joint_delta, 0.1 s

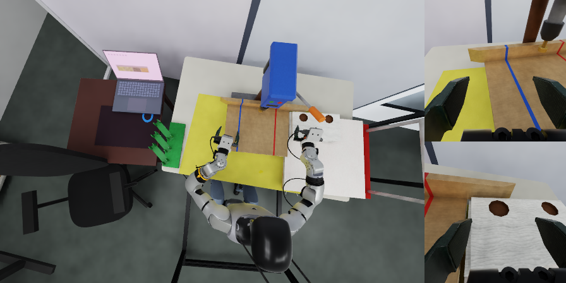R joints -64 -56 23 14 65 51 -29, 453 -256 167, 90 -18 -41, -9 -97 22, 78. L joints -48 54 -11 -23 -85 48 44, 388 134 194, 95 -17 -27, -17 -98 0, 79. Camera 234 196 884, 13 2 -99, 12 -99 0

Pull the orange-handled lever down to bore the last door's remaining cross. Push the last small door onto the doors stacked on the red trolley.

R511480472462531514483501 L500500500500500500500501
